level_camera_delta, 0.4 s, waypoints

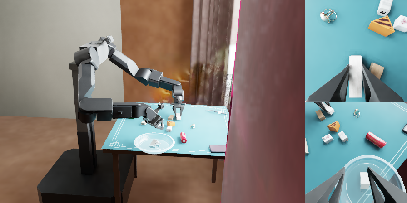R 35 721 1548, 47 79 38, 62 0 -78, 55. L 181 790 1864, 1 88 -47, -100 -1 -5, 29. Camera 816, 0 34 94, 100 0 0

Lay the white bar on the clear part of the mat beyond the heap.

R500500500500500500501 L526482494497468498490
